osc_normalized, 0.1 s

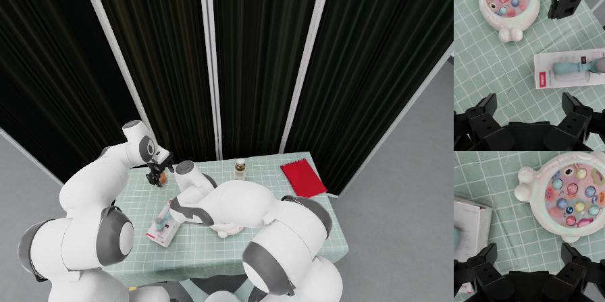R 397 75 173, -1 -2 -100, -24 -97 2, 85. L 527 224 246, -13 -19 -97, -86 51 1, 85. Camera -62 -66 1130, 64 -1 -77, -4 -100 -3

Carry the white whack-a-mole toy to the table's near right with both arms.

[-0.024, -0.123, -0.038, 0.002, -0.001, 0.156, -0.99, -0.024, -0.135, -0.015, -0.003, -0.007, 0.005, -1.00]
